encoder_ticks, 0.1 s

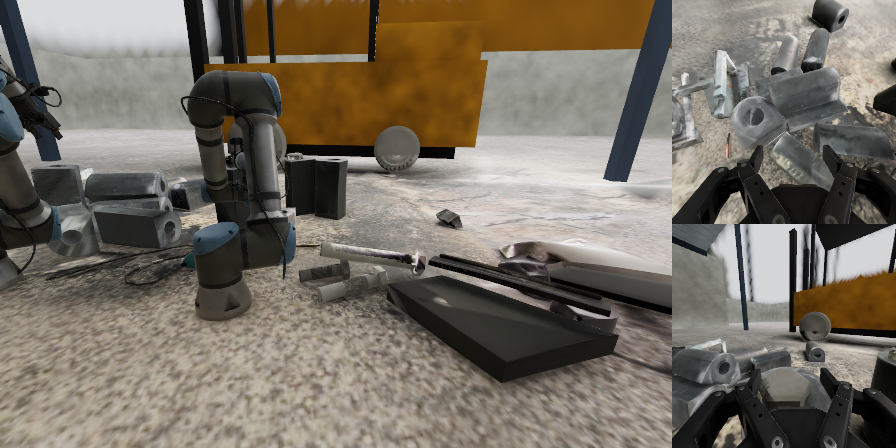R joints -63 -111 -124 52 101 -1, 613 -172 326, 80 60 -3, 60 -80 1, 87. L joints -45 -53 -110 -85 72 41, 370 449 416, 48 1 -87, 0 -100 -1, 88. Camera -710 -795 509, 94 12 -33, 13 -99 1
1329,784,636,2640,3193,2037,87,1536,1446,794,1075,2869,2520,88

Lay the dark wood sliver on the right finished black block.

1262,911,503,2628,3310,2027,88,1536,1446,794,1075,2869,2520,88
